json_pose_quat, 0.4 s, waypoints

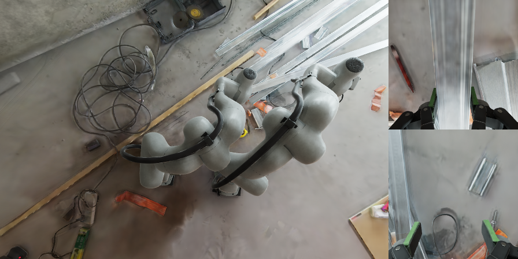R 540 -646 220, 13 -23 -96, -89 -45 -1, 91. L 461 -159 63, -3 8 -100, 86 51 2, 50. Camera 21 14 1303, 16 2 -99, 15 -99 0
{"right": {"position": [0.540, -0.646, 0.220], "rotation": [0.067, 0.845, -0.519, 0.115], "gripper": 0.091}, "left": {"position": [0.461, -0.159, 0.063], "rotation": [0.033, -0.492, -0.870, -0.027], "gripper": 0.050}}

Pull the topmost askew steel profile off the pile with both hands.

{"left": {"position": [0.430, -0.101, 0.128], "rotation": [0.064, -0.495, -0.866, -0.039], "gripper": 0.029}}
